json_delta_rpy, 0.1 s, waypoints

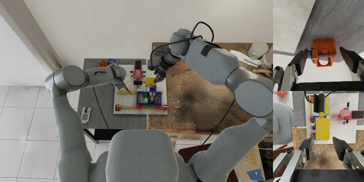R 468 -75 319, 3 23 -97, 100 -3 3, 45. L 647 214 37, 50 30 -81, -50 86 1, 67. Camera -7 4 1229, 40 2 -91, 1 -100 -1

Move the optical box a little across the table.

{"right": {"position": {"x": 0.0, "y": -0.3, "z": -0.1}, "rotation": {"roll": 0.3, "pitch": 0.4, "yaw": 0.0}, "grip": 0.45}, "left": {"position": {"x": 3.1, "y": 2.8, "z": -7.0}, "rotation": {"roll": -1.3, "pitch": -0.4, "yaw": 0.5}, "grip": 0.68}}
